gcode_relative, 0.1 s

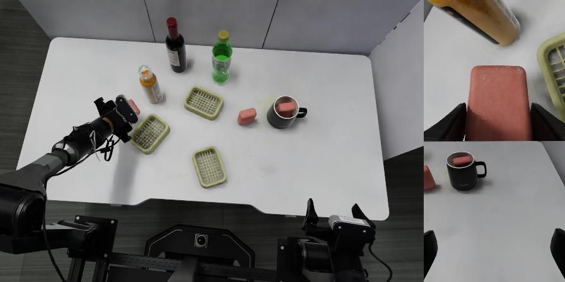R 116 -324 224, 85 -6 -52, -5 -100 3, 99. L 364 263 95, 63 -7 -78, -66 -58 -48, 55. Camera 41 -29 921, 30 1 -95, 8 -100 1

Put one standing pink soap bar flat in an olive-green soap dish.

T2 G91 G1 X-5.0 Y-6.3 Z-0.8 A-4.0 B0.5 C1.6 S42.3
